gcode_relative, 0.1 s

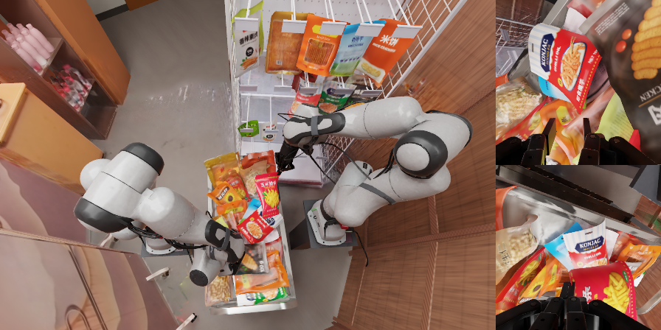R 183 -170 254, -48 29 -83, -84 -44 32, 2. L -85 57 148, 49 -32 -81, -69 43 -58, 35. Camera -244 9 1275, 42 -3 -91, -5 -100 1

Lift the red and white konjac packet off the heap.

T1 G91 G1 X8.0 Y-6.6 Z1.9 A-0.1 B-1.7 C0.3 S1.5
T2 G91 G1 X0.0 Y0.0 Z0.0 A0.0 B0.0 C0.0 S34.4
